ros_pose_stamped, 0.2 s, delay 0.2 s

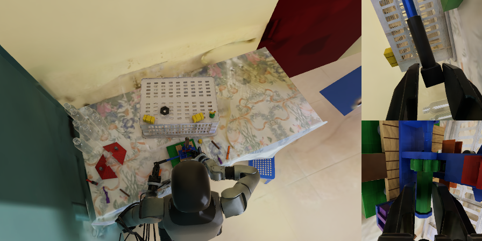R 276 -38 83, 58 39 -71, 72 16 67, 15. L 228 151 72, 98 -16 -7, -2 30 -95, 24. Camera -43 47 1163, 43 -3 -90, -6 -100 0
right_pose: {position: {x: 0.2762, y: -0.0380, z: 0.0831}, orientation: {x: 0.544, y: 0.749, z: 0.354, w: 0.132}}
right_gripper: {position: 0.0146}
left_pose: {position: {x: 0.2276, y: 0.1514, z: 0.0725}, orientation: {x: -0.385, y: 0.621, z: -0.448, w: 0.515}}
left_gripper: {position: 0.0237}

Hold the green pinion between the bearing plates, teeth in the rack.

right_pose: {position: {x: 0.2750, y: -0.0360, z: 0.0835}, orientation: {x: 0.541, y: 0.750, z: 0.358, w: 0.128}}
right_gripper: {position: 0.0000}
left_pose: {position: {x: 0.2329, y: 0.1382, z: 0.0750}, orientation: {x: -0.384, y: 0.620, z: -0.459, w: 0.509}}
left_gripper: {position: 0.0000}
